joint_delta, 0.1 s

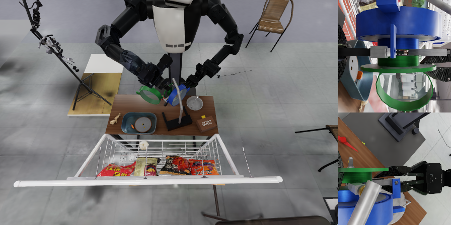R joints -83 -36 74 -85 -18 7 94, 441 -69 291, -34 37 -87, 73 68 0, 5. L joints -1 48 -49 -111 30 -17 2, 391 22 169, 68 -73 -5, -73 -68 0, 11. Camera 955 -73 953, -46 1 -89, 3 100 0

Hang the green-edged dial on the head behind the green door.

R493499509500495498496495 L500500500500500500500489
